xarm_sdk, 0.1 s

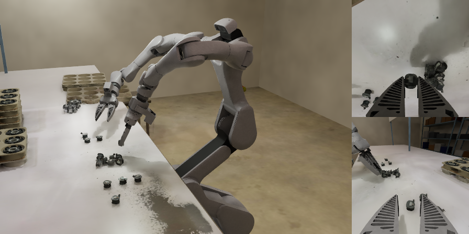R 424 -282 106, 45 78 -44, 87 -50 0, 57. L 385 -7 77, 40 -16 -90, 37 93 0, 32. Base. Camera 751 1663 820, -34 -88 -34, -93 36 0
right.set_servo_cartesian([424.2, -281.6, 106.3, -179.8, -64.2, 60.0])
right.set_gripper_position(403)
left.set_servo_cartesian([385.2, -7.3, 76.6, -179.8, 25.6, 158.6])
left.set_gripper_position(230)
base.move(0.0, 0.0, 0.0)

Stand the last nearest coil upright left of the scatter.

right.set_servo_cartesian([424.2, -281.6, 106.3, -179.9, -64.2, 60.2])
right.set_gripper_position(412)
left.set_servo_cartesian([387.7, -3.1, 77.8, -179.9, 25.9, 158.8])
left.set_gripper_position(127)
